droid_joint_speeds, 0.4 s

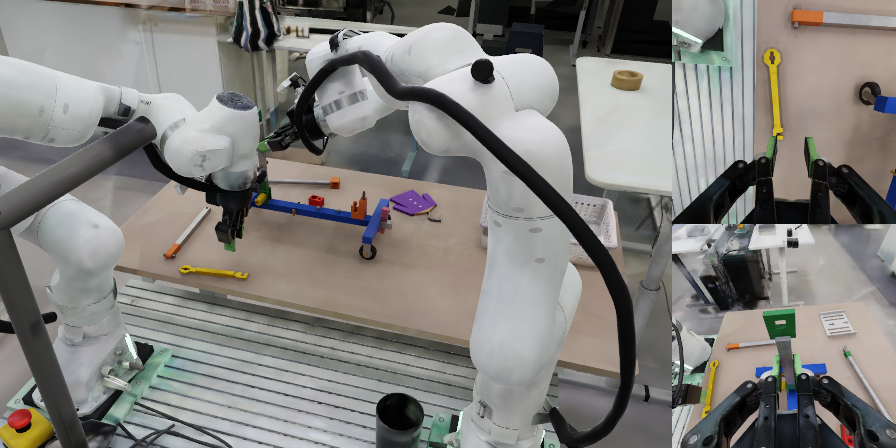R joints 72 10 -25 -113 87 143 -104, 418 188 220, 2 87 -49, 100 -2 1, 14. L joints -22 -44 -33 -162 -12 120 -130, 212 187 92, 11 17 -98, 99 4 11, 33. Camera -731 -326 829, 80 24 -55, 29 -96 0

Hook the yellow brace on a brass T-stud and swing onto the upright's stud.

[0.00, 0.00, 0.00, 0.00, 0.00, 0.00, 0.00, 1.00, 0.03, -0.01, 0.05, -0.08, -0.09, -0.06, 0.04, 0.61]
